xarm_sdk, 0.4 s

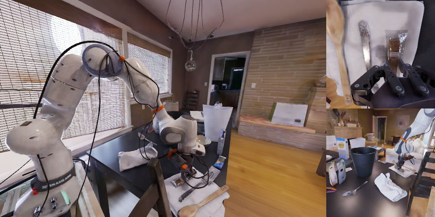R 474 -324 40, 0 0 -100, 24 97 0, 28. Camera 25 -601 544, 69 69 -23, 71 -71 1
arm.set_servo_cartesian([474.1, -324.0, 39.9, -180.0, 0.2, 166.2])
arm.set_gripper_position(269)

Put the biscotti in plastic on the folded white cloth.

arm.set_servo_cartesian([472.1, -322.0, 42.0, -180.2, -0.2, 166.0])
arm.set_gripper_position(442)
